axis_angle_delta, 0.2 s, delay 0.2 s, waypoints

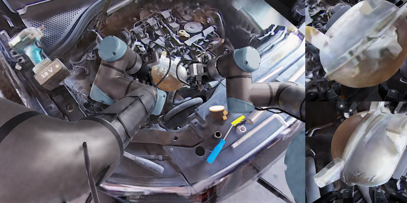R 660 -34 11, 28 43 -86, 94 6 34, 32. L 661 112 9, 19 -38 -90, -97 -19 -13, 71. Camera 218 113 793, 39 -1 -92, 1 -100 1

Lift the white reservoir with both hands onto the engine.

right position: 2.6 -1.5 0.2; rotation: 0.12 0.27 0.96 4.3; gripper: 3.2
left position: 1.4 -2.4 0.5; rotation: -0.05 0.41 0.91 5.9; gripper: 7.1
